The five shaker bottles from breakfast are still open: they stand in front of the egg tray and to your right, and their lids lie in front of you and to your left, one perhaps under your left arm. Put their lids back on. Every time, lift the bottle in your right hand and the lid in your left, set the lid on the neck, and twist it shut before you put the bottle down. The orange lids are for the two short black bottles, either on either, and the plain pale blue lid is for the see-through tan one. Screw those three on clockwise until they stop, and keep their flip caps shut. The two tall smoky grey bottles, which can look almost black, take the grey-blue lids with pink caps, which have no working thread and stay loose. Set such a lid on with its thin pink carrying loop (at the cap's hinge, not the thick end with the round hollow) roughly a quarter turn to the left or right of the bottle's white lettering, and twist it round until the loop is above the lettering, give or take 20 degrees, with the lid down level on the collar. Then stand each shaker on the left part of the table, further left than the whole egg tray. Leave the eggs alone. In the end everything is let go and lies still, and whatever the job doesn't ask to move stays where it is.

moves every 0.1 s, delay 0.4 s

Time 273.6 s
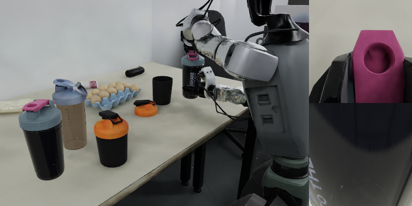C522 R536583509436508577577501564069e603578445 L540548512516562576598498482034e538522436

R499498498 L497501500
R499498499 L497501500e498503500
hold
hold
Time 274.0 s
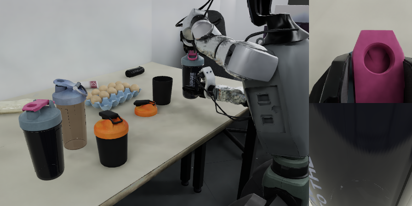C522 R536583509437508577577500564069e603578445 L539548512516563576598498482034e538522436

hold
hold
L500500500500499500533
L500500500500499500533
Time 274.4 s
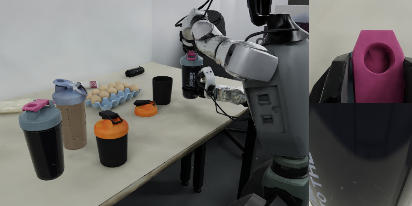C522 R536583508436508576577500564069e603578445 L538548512515563576598498482034e539522436

L501500500500500499528
R499502499 L504497501501502499509
R499502499 L503497501
R499502499 L502497501
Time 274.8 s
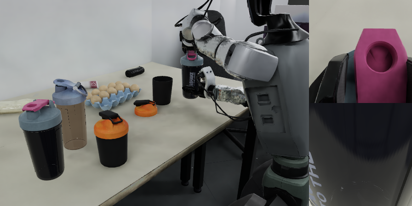C522 R536582508436507577577500564069e603578445 L538549512513564576599499484047e538522436

R499502499 L501498501
R499502499 L500492493
L499488486
L499479475
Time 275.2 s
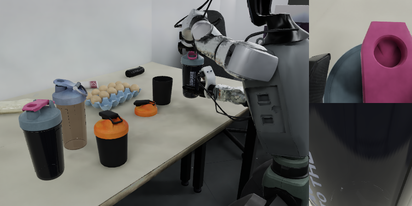C522 R536582509437507577577500563069e603578445 L538549512513564576599498484066e538522436

L501474469
R496494491500494500490 L499474472503504498517
R491487483500488500490 L498477477505506497517
R486477472500481500490 L491472474510513494510
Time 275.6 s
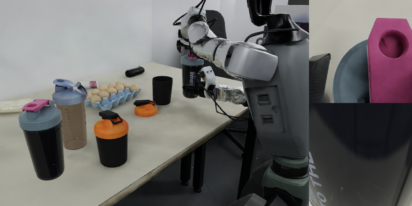C522 R536582509437507577577500563069e603578445 L536546509512564576599500484066e534524435

R484474466500477500490 L486464467514519491500
R481470459500473500490 L480465453518523490500
R479468455499470500490 L484471444519528489500
R478465451499468500490 L483487436518526491500
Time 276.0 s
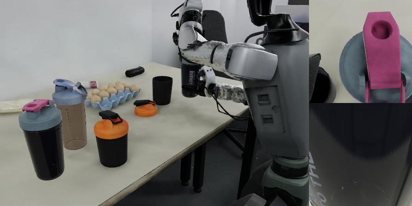C522 R534579505430507571572500570069e604578445 L533537500516560578598499480081e525526429

R478463449499467501490 L484498433518522493500
R478465449499467500490 L485511438518517494500
R480467451499468499490 L485511445519513495500
R483471458498471499490 L484506456519510494500
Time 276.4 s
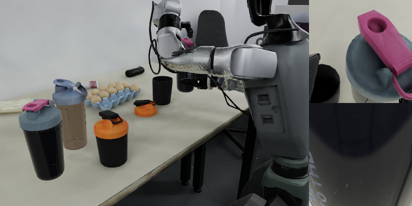C522 R526569492411507545545499589069e606577450 L522528484540541582591493459082e511530413

R485475462498474499490 L481501463518508493500
R488480469498479498490 L480495470516507492500
R489485475498482498490 L479494473514506492500
R494493488498490498490 L485493482509504495500
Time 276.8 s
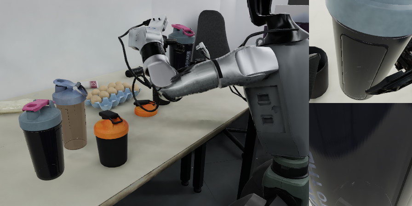C522 R518555474400505507507499600069e600574460 L515536463557524578582493443082e507542393

R498499497498496499490 L491495490505501497500e500497495
R500501503 L496497496e499496495
R500500504 L499497498
R500500504 L499497499
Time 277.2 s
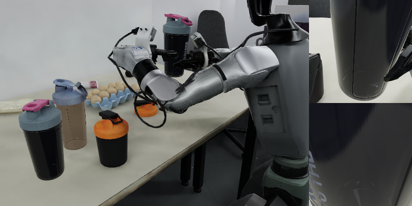C522 R513546462402506480480499598069e592570466 L510536453565507575576497435082e508547387

R500499504 L498497498
R500499504 L498497498
R500499503 L498498499
hold
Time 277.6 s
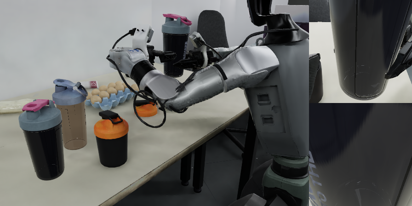C522 R513547461403506478478500597069e591570467 L509536452567505574574498433082e508546386

hold
hold
hold
L505502508501500501500
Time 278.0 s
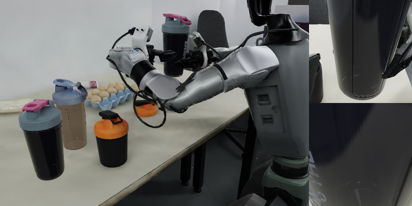C522 R513546462403506478478501598069e591570467 L509535451567503575575498433082e508546386

L511503516501500502500
L520504524501501503500
L524506529500501504500
L525506528500501503500
L523505526
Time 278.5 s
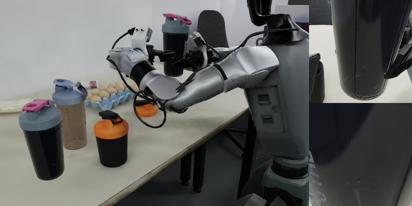C522 R513546462403506478479501598069e591570467 L509535453566503575575498434082e508547387

L518504520
L515503516
L510503509
L508502506
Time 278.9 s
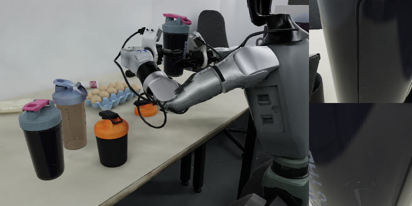C522 R513546462403506479479501598069e591570467 L516536462566502575575501434082e509549391

L505501503499501502460
L504501502499501502460
L503501502499500502460
L503501502500500501460
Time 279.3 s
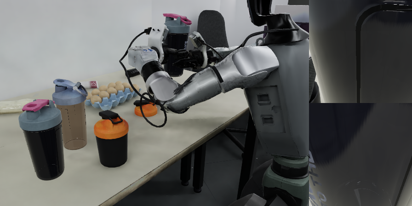C522 R513546462403506478478501598069e591570467 L519537466566503575575501434082e510550394

L503501501500501501460
L503501501
L503501501
L502501501
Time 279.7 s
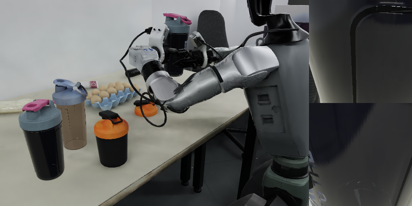C522 R513546462402506479479501598069e591569467 L520537466566503575575501434075e510550394

hold
hold
hold
hold
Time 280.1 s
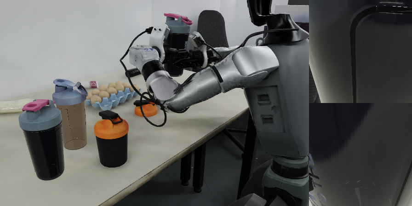C522 R513546462402506479479501598069e591569467 L520537467566504575575502434075e509550394

R500500498500500500514
R500500499500500500514
R500500498500499500512
L497497499
L497497499
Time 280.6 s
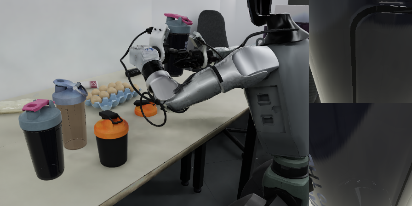C522 R513547463402506479479500598069e591569467 L520537467566505575575502434075e510550395

L497497499
L498497499
R507501502 L499498499
R513501504
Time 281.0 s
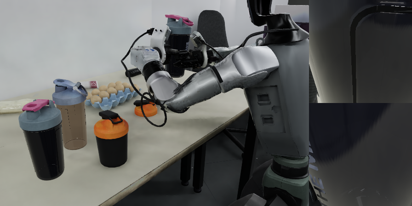C522 R513546462403506478478500598081e591569467 L521538467567505575575501433075e510550395

R526500507
R535498509
R544497510 L493501498500495500490
R548496510 L486502495500490499490
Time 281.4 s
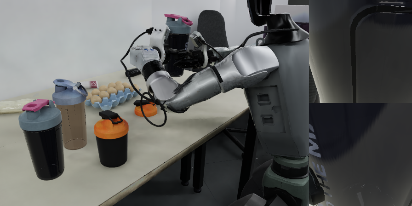C522 R514546462403506478478501598081e592570467 L520537467566504575575501434075e510550395

R534505514500504500500 L475506494500482499490
R518512518499508500500 L468510494500478498490
R501522522499511500500 L461513495501473499490
R494529526500514500500 L457514495502471499490
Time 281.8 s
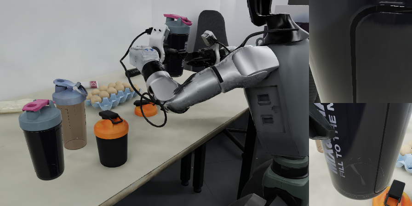C522 R526546465403506478478501598081e600571467 L519538466563505577577501436075e510551393

R489535527500515500500 L454514494502470501490
R488536527501515500500e507506483 L453514494502469501490
R488537528501516500500e503505485 L453516494501469502490
R488538527502517499500 L454517494501469501490
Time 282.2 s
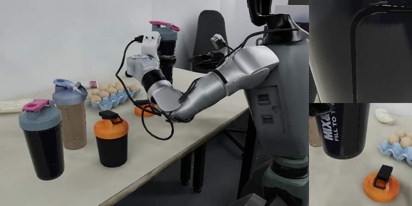C522 R532551471401506486486503599081e609573463 L507543464540504592592498460075e512554386

R490538526502518499500 L454517493501469502490
R491538526502518499500 L455518492500469502490
R493536524502518499500 L455518491500469502490
R495534523503517499500 L455520490499468501490
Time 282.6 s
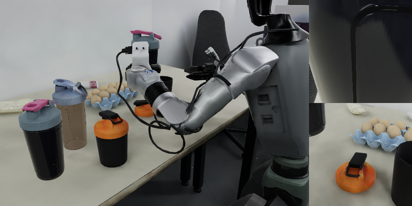C522 R527563480400505504504504600081e610575456 L491550462504504600600497496075e515559381

R496528519503515499500 L456522489499468501490
R497524517502514499500 L457522487498468501490
R495517513502511499500 L459521487498469502490
R494514511502509499500 L461520487498470502490
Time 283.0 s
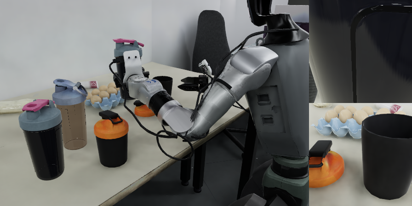C522 R524575489403505526526503597081e607577451 L476556460467503594594497533075e519563382

R496508506501505499500 L465520488497471502490
R498504502 L468521488497472501490
L475520489497476501490
L480519490497479502490
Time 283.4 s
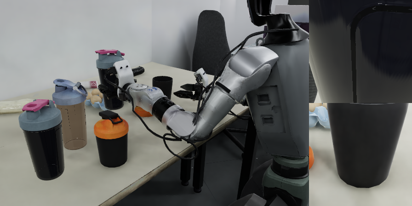C522 R522583495409506541541501591081e603578449 L461563456434504575575496566075e521567388

L487516493497485502490
R500498499 L492513497497490503490
R500498499 L498511501498496503490
R500498499 L501511503498500503490
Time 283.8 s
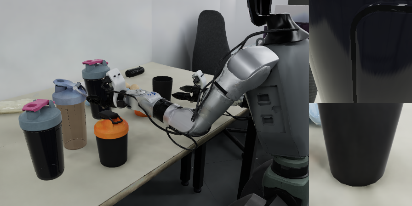C522 R522585496410507544544501590081e601578449 L449571451413507550549496587075e522568396

L503508505498502503490
L503505507498502503490
L504505508498502502490
L505506507497503502490
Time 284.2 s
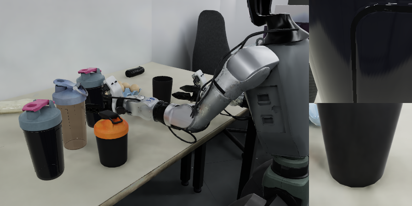C522 R522584497410506544544500590081e601578449 L446577448407508537537497593075e523567401

L505505507497503501490
L505505507496503501490
L505505507496503500490
L506505507496503500490
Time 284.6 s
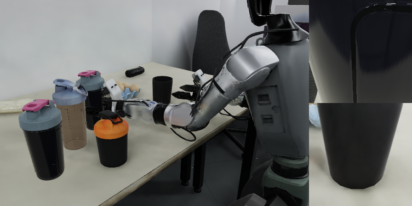C522 R522584497410506544544500590081e601578449 L445578448407505536536497593075e523566402

L506505507497503500490
L505505506497503500490
L504504505
L503504503
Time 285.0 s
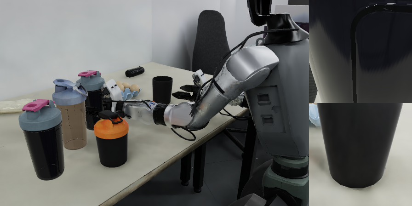C522 R522584497410506544544500590081e601578449 L445578448407504536536497593075e523566402

L502504501
L502504501
L501503500
L501503500
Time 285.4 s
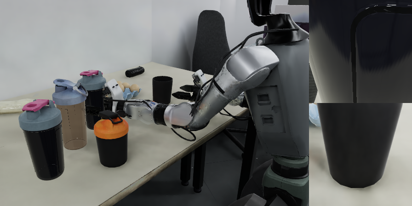C522 R522584497410506544544500590081e601578449 L446578449407504538538499593075e523566402

L501503500
L500502500
L500502500
L500502500
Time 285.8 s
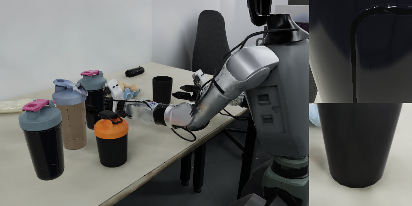C522 R522584497411506544544500590081e601578449 L446578449408504538538499592075e523566402

L500502500
hold
hold
hold
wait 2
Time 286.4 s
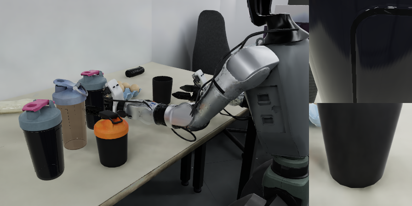C522 R522584497411506544544500590081e601578449 L446578449408504538538499592075e523567402

L500501500500499500514
L500501500500499500508
L500501499500500500507
L496484499503499505500
L496483499503499505500
L497488499502499503500
L502491498
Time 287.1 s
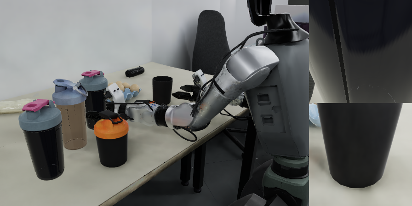C522 R522584497411506544544500590081e601578449 L447583450408510539539501592081e523567402

L506495496
L515498493
L521498492
L531495490
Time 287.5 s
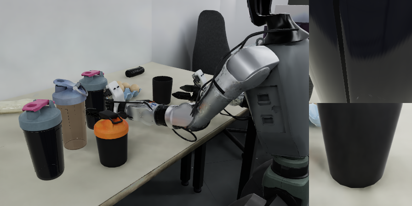C522 R522584497411506544544500590082e601578449 L447580450408506539539500592081e524567402

L538494489
L545495495503503495500
L549496503504505490500
L550500524502510482482
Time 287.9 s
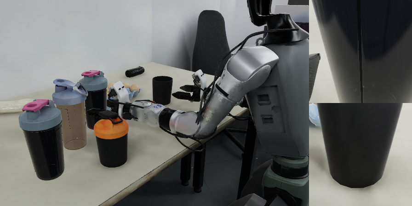C522 R522584497411506544544500590082e601578449 L452579447408505538538501592081e527571396

L551505540499514476482
L552508548493515475485
L555510548487514477494
L553510541483511481500
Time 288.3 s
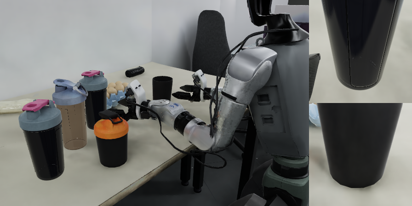C522 R522584497411506544544500590082e601578449 L467578445410511541541496591078e535576390

L550511536481509485500
L541511528482505490500
L532513523482503492500
L520513513488502495500
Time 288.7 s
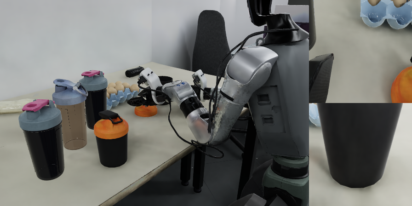C522 R522584497411506544544500590082e601578449 L484577461423535553552489584060e536575399

L511511505493502497500
L505508500497501498500
L505506501498501498500
L504505501498501499500
